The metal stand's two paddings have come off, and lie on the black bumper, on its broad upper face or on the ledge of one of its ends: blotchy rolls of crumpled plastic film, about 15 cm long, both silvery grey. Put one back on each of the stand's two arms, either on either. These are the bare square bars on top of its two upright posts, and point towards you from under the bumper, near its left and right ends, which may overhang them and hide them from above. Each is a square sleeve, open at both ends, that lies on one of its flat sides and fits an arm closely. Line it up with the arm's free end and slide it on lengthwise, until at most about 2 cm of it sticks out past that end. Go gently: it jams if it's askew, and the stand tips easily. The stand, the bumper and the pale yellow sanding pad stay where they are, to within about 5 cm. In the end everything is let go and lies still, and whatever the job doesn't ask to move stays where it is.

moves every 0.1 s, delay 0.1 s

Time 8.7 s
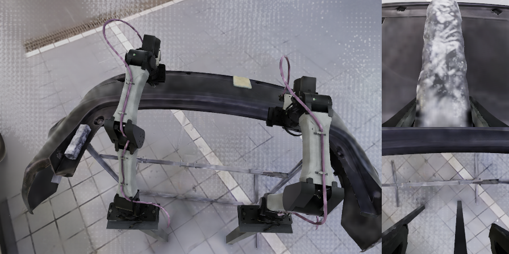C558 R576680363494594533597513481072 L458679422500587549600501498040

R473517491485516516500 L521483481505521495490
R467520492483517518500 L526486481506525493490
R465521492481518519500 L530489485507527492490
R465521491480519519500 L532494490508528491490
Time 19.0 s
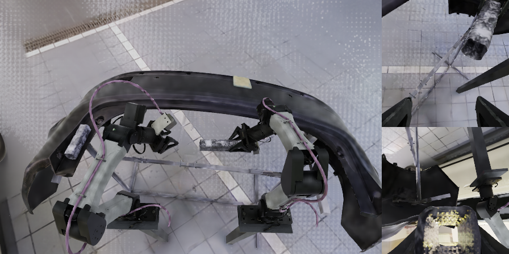C558 R535703352424565491502488401040 L478685353569567528551482416058

R530506479497505496490 L489504498490488495500
R531507477497506495490 L488506498489487495500
R538509473495508495490 L484505499488485494500
R529506477497506495490 L488505498491488496500
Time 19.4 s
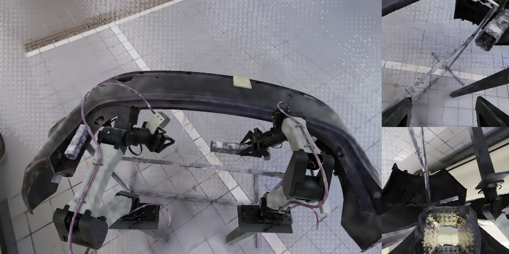C558 R546705348425566497491485402040 L475684353569565532560474424058

R527506476496505496490 L489505498491488495500
R529507473496506496490 L488506498490488495500
R536509470494509496490 L484506500489485494500
R527506474495506496490 L488505499490488495500
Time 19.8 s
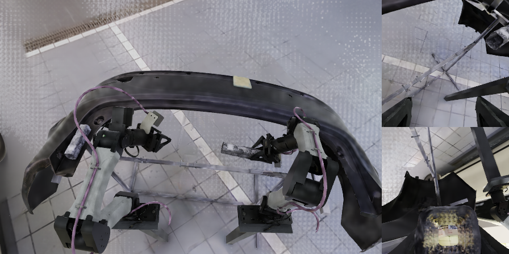C558 R557708345427568504479482404040 L471683354568564537567467434058

R524505473495505496490 L490506498490488495500
R525506471495506497490 L489506498490487494500
R532507467494509497490 L485506499489485493500
R523505472495505498490 L488506499491488495500
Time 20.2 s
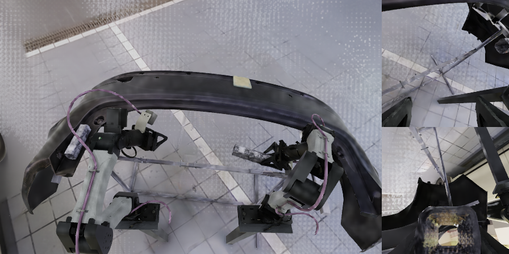C558 R568711340430570511466480408040 L467682354566562541573460444058

R520505471495504498490 L489506499491488494500
R521506468494505499490 L489506498490487494500
R528507464493509500490 L485506499489485493500
R519505470494506500490 L489506499491488495500
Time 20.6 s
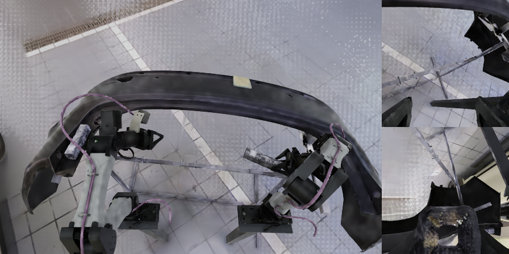C558 R579713334434573519454481413040 L463682355564561546577453456058

R516504469494504501490 L489507499491488494500
R517504468495505500490 L489507498490487494500
R523504463495508501490 L485506499490485493500
R516503470495505501490 L489506499491488494500
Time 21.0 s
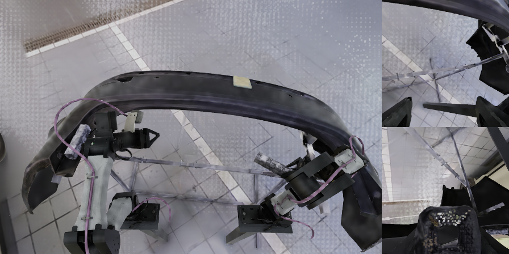C558 R589715327438574526443480421040 L459681355561561550579446469058

R514502470496504500490 L489507499491488494500
R517501468496505500490 L489507498491487493500
R523501462497508499490 L485507499490485492500
R516500470497505500490 L489507498492488494500
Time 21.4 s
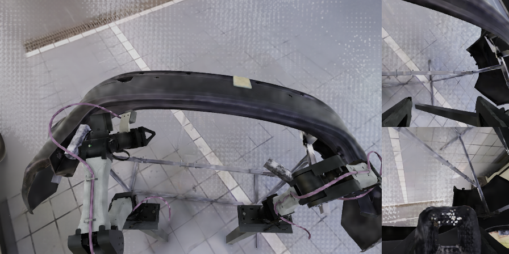C558 R597717319443575532433479429040 L455681355558560554578441482058

R512500469497504500490 L490507499491488494500
R512501466497505499490 L489508498491488493500
R517502460497508499490 L485507499490485492500
R511501468497505500490 L488507499492488494500
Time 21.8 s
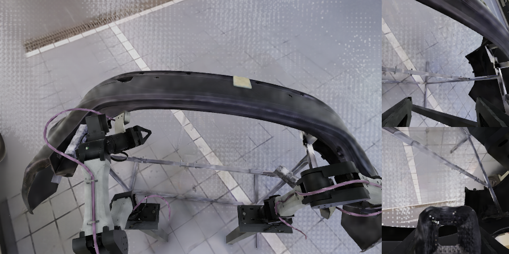C558 R605719311449577538424480438040 L451681355555560558576436495058

R509502468497504499490 L490507498492488494500
R509503465497505498490 L489507498491487493500
R513505458497508497490 L485507499491484492500
R509504466497505498490 L488508499492488494500
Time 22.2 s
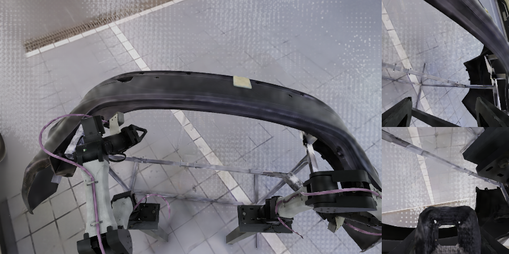C558 R610720301455578543417482447040 L448681355551560561572431507058

R507505467497504498490 L488508499492488493500
R506505464497506498490 L487508498491487493500
R509506457496509497490 L485507499491484492500
R506505465496506498490 L489507498492488494500
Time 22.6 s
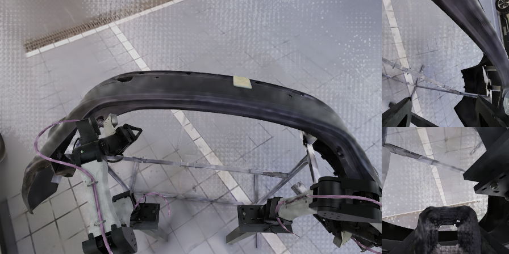C558 R615722290463580547411484457040 L444681355547561564566428520058

R504506466496506498490 L489506499493487493500
R502507465497507498490 L486506499492486493500
R504508458497510497490 L483506499492483492500
R504511453496513496490 L481506498491482492500
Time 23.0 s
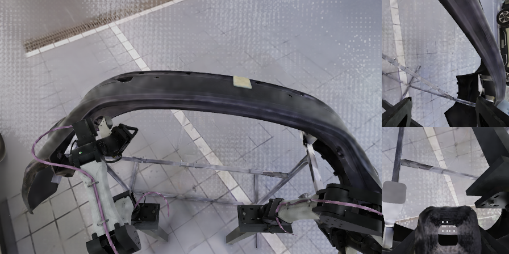C558 R618725280472582550406487469040 L440681355543561566558425531058

R504512454496513495490 L480506498490481491500
R502511461496511496490 L482506498491483492500
R505514464498514495490 L480505498490480491500
R508517467499517494490 L477505498490478490500
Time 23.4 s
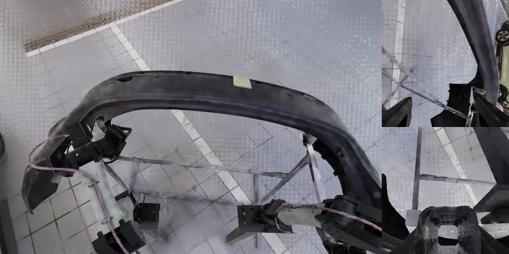C558 R620729266486585551401491486040 L435682354537562569545423545058

R516520480502520493490 L473504498489475489500
R522521493505522493490 L471504498489474489500
R518514501504516495490 L471505497488474488500
R511508505504510498490 L471506496488474488500
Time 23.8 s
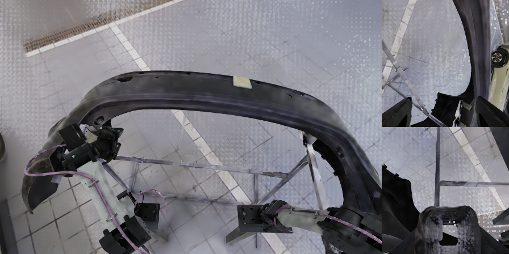C558 R624735259502584554400499505040 L429682353528564572525423558058

R504503503502505500490 L471506495488474487500
R501501503502503501490 L471507495488474487500
R499501503 L471507494489473487500
R498501504 L471507494489473487500
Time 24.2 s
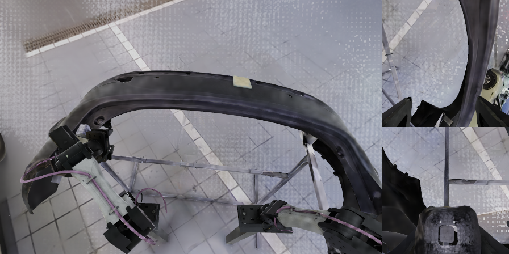C558 R627736259507583555401501511040 L420683352519567572500427568058

R497501503 L471507492489473487500
R497500503 L471506492489473487500
R497500503 L471508491488473487500
R498500502 L471509490488473487500
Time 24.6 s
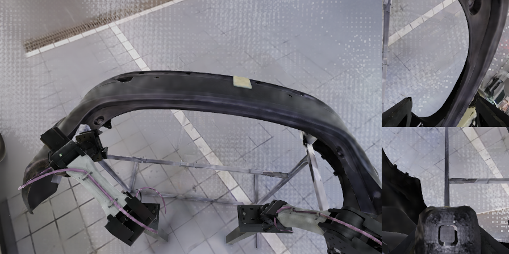C558 R627736260507583556401500512040 L412683350511570570474434570058

R498499502 L471509489489473487500
L471509488489472486500
L471509488489472486500
L472510487489472486500
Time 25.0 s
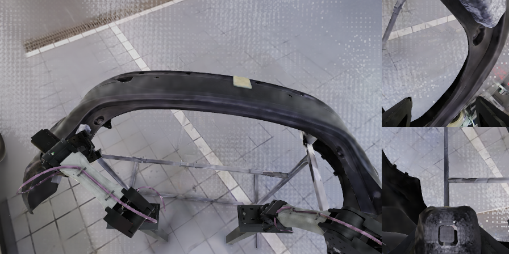C558 R627736260507583556401500512040 L404684348503575566449444565058

L472511486489472486500
L472511485489472486500
L472511485490472486500
L472512485490472486500
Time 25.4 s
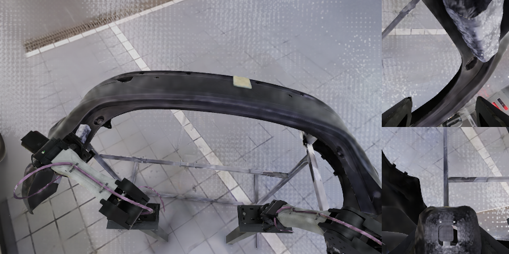C558 R626736260506582556401499512040 L396686345497579561427456553058

L473513484490472485500
L474512483489472485500
L476512483490473486500
L479512484490475488500
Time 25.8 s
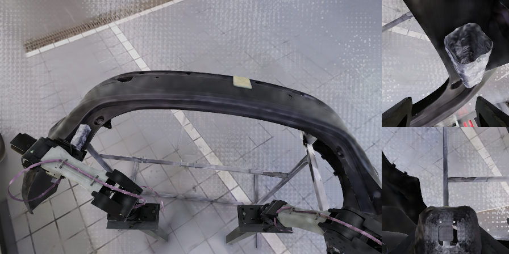C558 R626736260506582556401499512040 L388688342493583555412469535058

L483512485491478489500
L489510488493484492500
L491509488493486493500
L492509489494488493500
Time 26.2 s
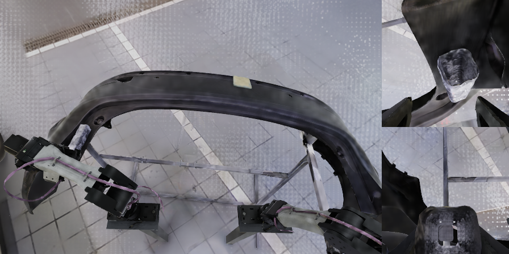C558 R626736260506582556401499512040 L383689340491586550405478521058

L490509489493487493500
L490510489493487492500
L491510488493487493500
L492509488494488493500
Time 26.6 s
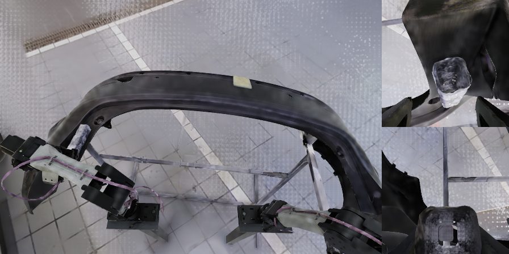C558 R626736260506582556401499512040 L381690339491587548402483513058

L495508489494491495500
L497507491495493496500
L499507492495495496500
L499507493495496496500
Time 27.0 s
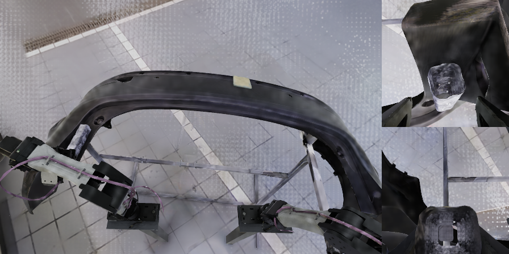C558 R626736260506582556401499512040 L379690338490588546401485508058

L500507493495496497500
L500507493496496497500
L500506493496497497500
L501505495497498497500
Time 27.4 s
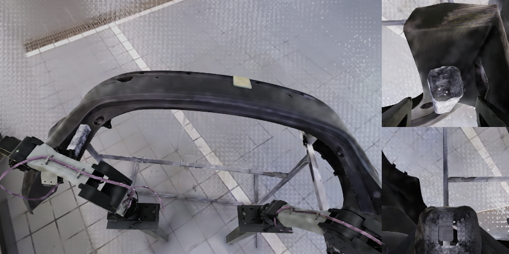C558 R626736260506582556401499512040 L379691337490589544401486506058

L501504497
hold
hold
hold
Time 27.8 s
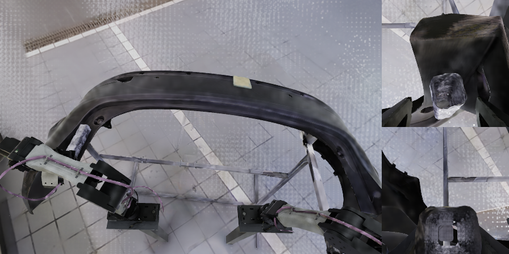C558 R626736260506582556401499512040 L379692336492591542401489505058

hold
R497502503500505499490 L499501506502502501500
R494503507500510499490 L498503512502505502500
R495502506500509499490 L498507518503505502500
R503498500498507497490 L499510522503505502500
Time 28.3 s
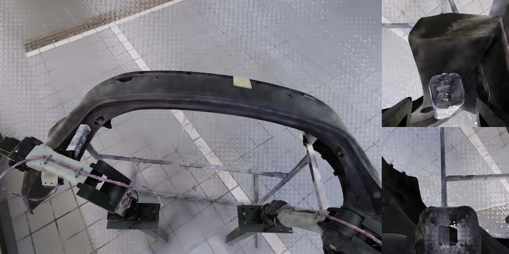C558 R623737263505581558401496514040 L379692336492590542401488505058

R508497493497505495490 L500513523502504501500
R507498494498504496490 L500513520
R506498495499503496490 L499512516
R505498496499503497490 L498511512
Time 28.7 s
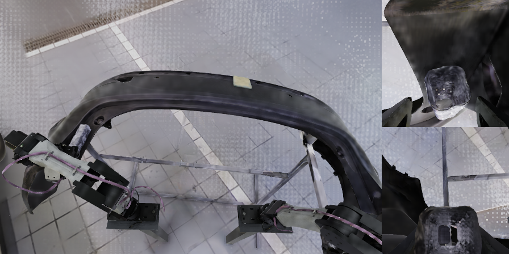C558 R624737263507582557401497517040 L379694342493590544401487510058

R505498496499503497490 L499510511
R504498498 L500510511
R502499499 L500511510
L500510508501501501500
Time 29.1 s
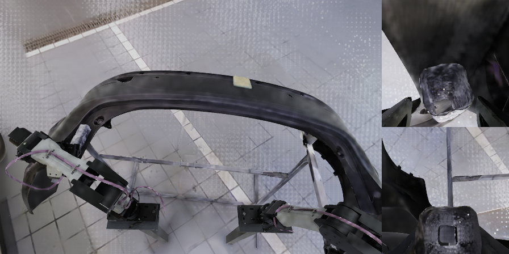C558 R625737262511582556402500520040 L379696345492589544401487509058

L501508505500500497491
L502507504499499493491
L504505503499498487489
L507503502499498482494
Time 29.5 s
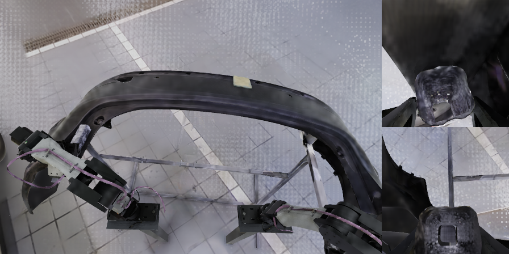C558 R625737262512582556402500520040 L378698346494590543401489508048

L509501502500499486460
L509501501501500490460
L507501502501500495460
L506500502502500496460
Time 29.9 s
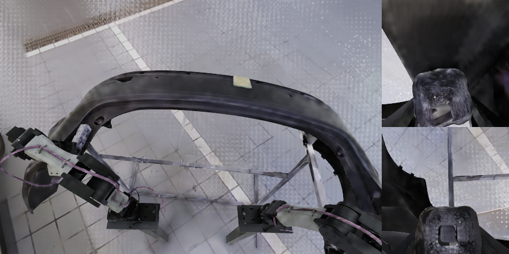C558 R625737262512582556402500520040 L379698347502591542400499507044

L506500502501501496460
L506500502501501496490
L506500502501501496490
L505500502501500497490
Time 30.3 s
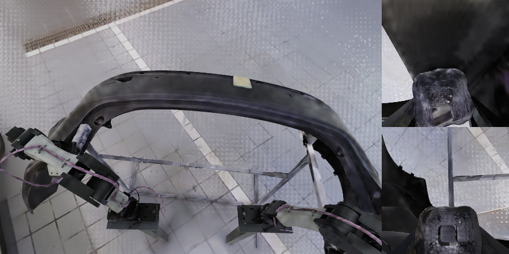C558 R625737263512582556402500520040 L379698347503590543400500507044

L504501501
L503501501
L502501500
hold
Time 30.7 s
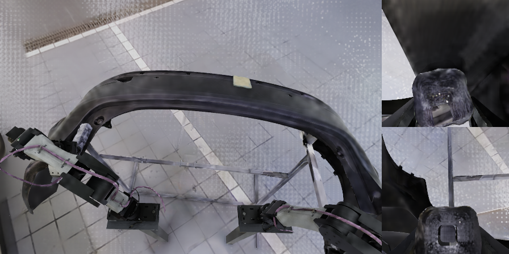C558 R625737263512582556402500520040 L380698347505590544400502507044

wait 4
R501502502501498501490
R503503504501497501490
R503503505501497501490
R504503506501496501490
R506504507501495501490
R505504506501496501490
R506504506501496501490
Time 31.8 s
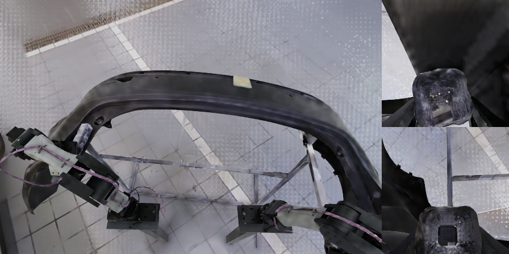C558 R626737264510582556402500517040 L380698347505590544400503507043

R506504506501495501490
R506504505501496501490
R507504506501495501490
R508503505500495501490
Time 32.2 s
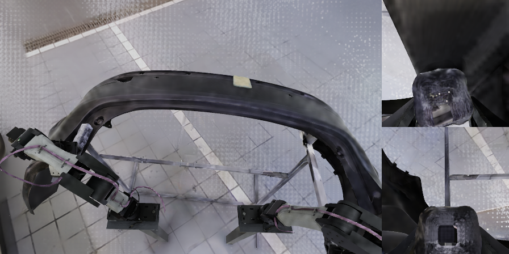C558 R627737266508582557401499514040 L380698347505590544400503507043

R508503504500496501490
R508503505500495500490
R507503506501495501490
R507503506501496501490
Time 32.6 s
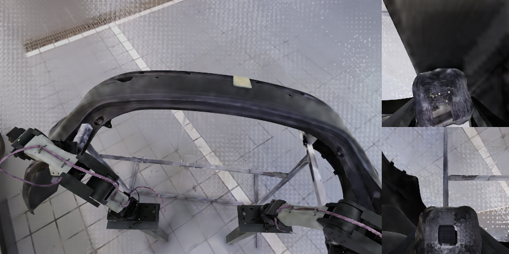C558 R628737267506582556401500510040 L380698347505590544400503507043

R506503507
R504503508
R503503509501500501490
R503503510
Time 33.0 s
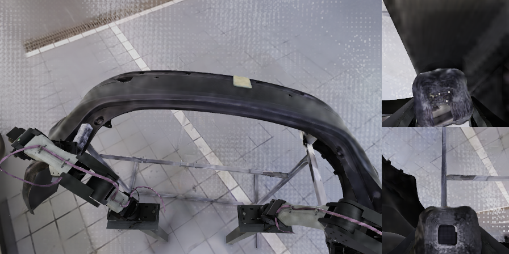C558 R629738269504583556400499507040 L380698347505590544400503506043

R503503511501501500490
R504501510
R504500511500502499490
R505499511
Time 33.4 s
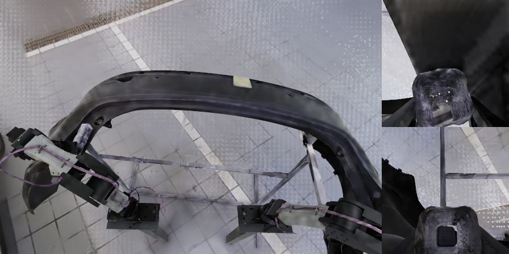C558 R628739272503582557400498508040 L380698347505590544400503506043

R505499511
R505499511
R505499510
R505499510
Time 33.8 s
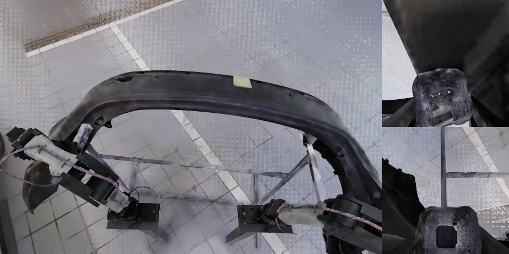C558 R629739275504582557400498509041 L380698347505590544400503506043

R505499510
R505499510
R505499511
R505499510
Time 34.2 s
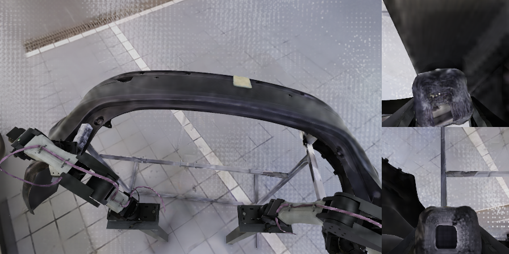C558 R629740277504582557400498509041 L380698347505590544400503506043

R505499510
R505499511
R505499510
R505499510
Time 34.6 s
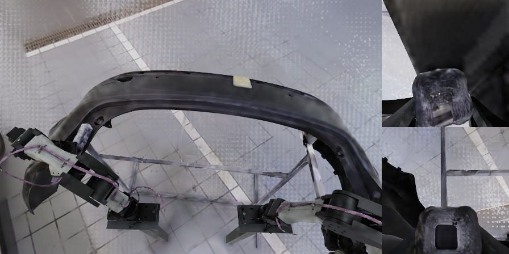C558 R629740280504582557400498509041 L380698347505590544400503506043

R505499510
R505499510
R505499511
R505499511
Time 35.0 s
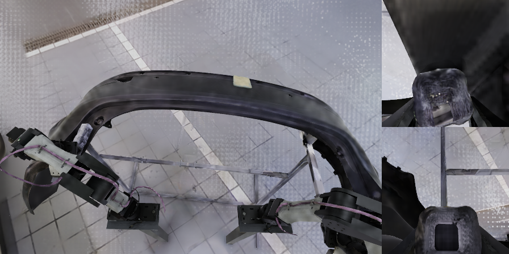C558 R630740282504582557400498509041 L380698347505590544400503506043

R505499510
R505499511
R505500511
R505500511
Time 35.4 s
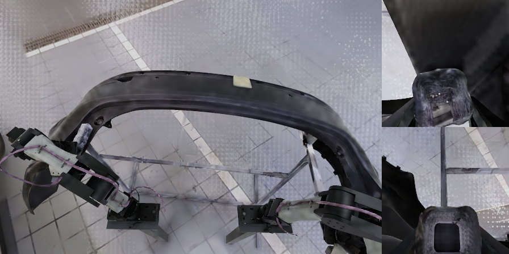C558 R630740285504582557400498510040 L380698347505590543400503506043

R505500511
R505500511
R505500510
R505500511
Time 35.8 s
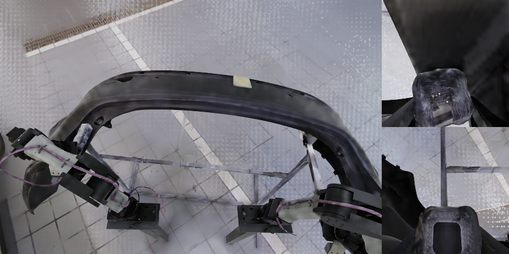C558 R630741288504582557400498510040 L380698347505590543400503506043

R505500511
R505500511
R505500511
R505500512
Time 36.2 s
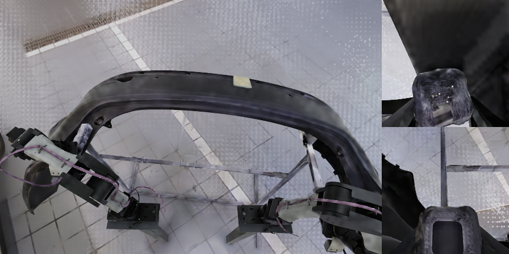C558 R630741290504582557400498510040 L380698347505590543400503506043

R505500511
R505500511
R505500511
R505500511
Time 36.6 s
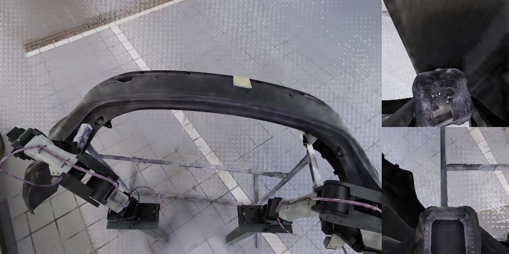C558 R631741293503582557400498510040 L380698347505590543400503506043

R505500512
R505500512
R505500511
R505500512
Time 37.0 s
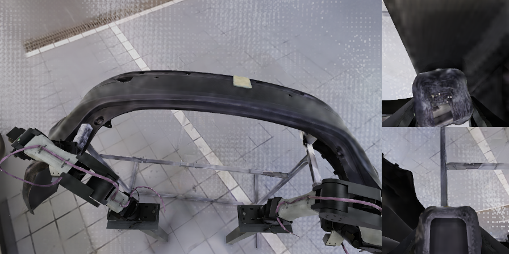C558 R631742295503583556400498510040 L380698347505590543400503506043

R505500512
R505500512
R504500509
R504499506
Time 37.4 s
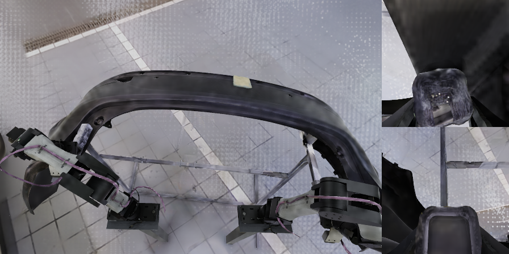C558 R631742298503583556400498510040 L380698347505590543400503506043

R504499504
R503499504
R503499504
R504499504
R503499503
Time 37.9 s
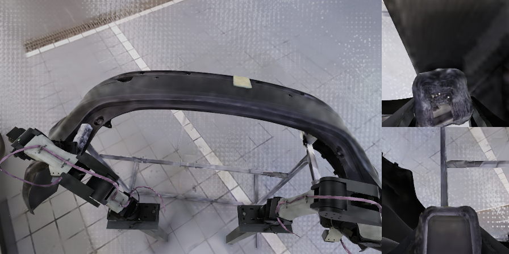C558 R631742298504582556401498510040 L380698347505590543400503506043

R503499502
R502499501
R502499500
R502499500
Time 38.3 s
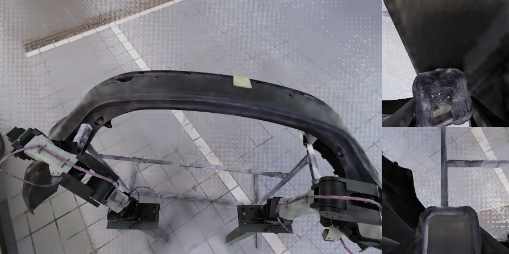C558 R632742299504582557400498509040 L380698347505590543400503506043

R502499500
R502499500
R502499500
R501499500
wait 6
R501499500501501499523 L503495496
R501499500501501499523 L506489491
R501499500501501500521 L508485478502500500490
R498502499 L507481467504500501490
R496504498498500503500 L505483468505501502490
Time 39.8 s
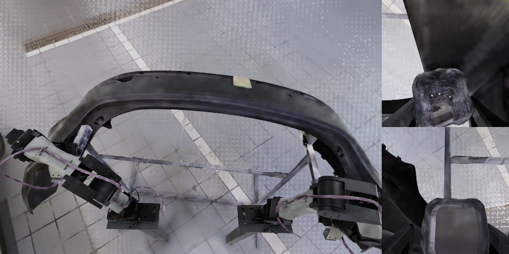C558 R633741300507581558401501510062 L381696343504590543400502504043

R495492491497500503500 L505486468506503501490
R495479484496500503500 L503491468507505500490
R495468478496499502500 L500493463508504500490
R496471480496498501500 L501494475507505501490
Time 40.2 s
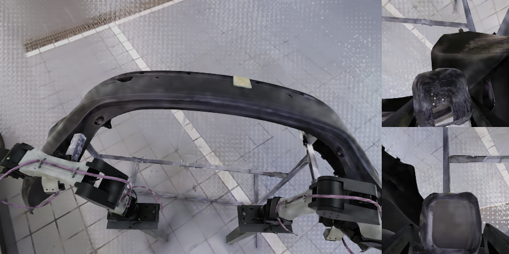C558 R633738298506581558401500512062 L381692329500589545400500500043

R492470488492497503500 L501494476507506502490
R488468496489496506500 L498494474506506503490
R489461497486497506500 L494494466506504504490
R493468497487498505500 L494495475505505503490
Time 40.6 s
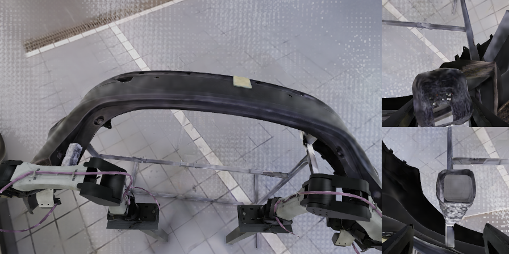C558 R634727294508585553401502511062 L381691318499588547400499499043

R491483497491500506500 L491497477504505503490
R489497497495500508500 L487500474503505502490
R491502497497500507500 L483501466502503502490
R495502497497500505500 L486501474502503502490
